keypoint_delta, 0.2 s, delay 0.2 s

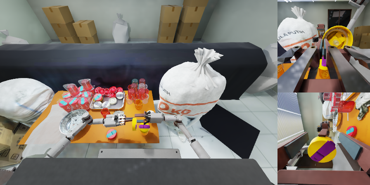R -30 621 327, -100 1 0, 1 100 0, 77. L -51 618 320, 99 -15 -1, -1 1 -100, 3. Base. Camera 842, 0 73 68, 100 0 0

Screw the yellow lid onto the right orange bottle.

R500500500500496500500505500 L505500503499502506499502497 B500500500
